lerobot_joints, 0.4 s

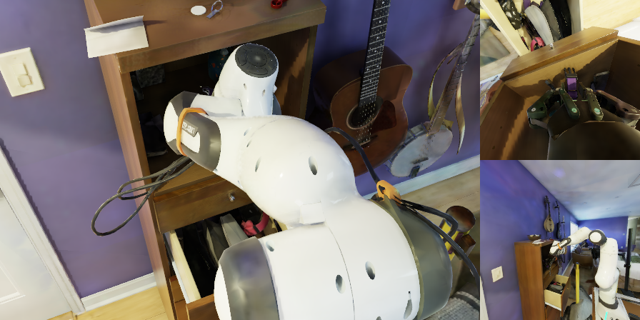R joints -30 0 23 -126 15 149 -1, 630 -58 289, 43 9 -90, 24 95 21, 38. Camera -107 147 1093, 62 -22 -75, -33 -94 0
{"j1.pos": -29.5, "j2.pos": 0.1, "j3.pos": 22.7, "j4.pos": -125.6, "j5.pos": 15.3, "j6.pos": 148.7, "j7.pos": -0.8, "grip.pos": 44}

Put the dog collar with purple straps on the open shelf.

{"j1.pos": -29.6, "j2.pos": -6.3, "j3.pos": 21.6, "j4.pos": -129.1, "j5.pos": 19.0, "j6.pos": 145.7, "j7.pos": -3.8, "grip.pos": 44}
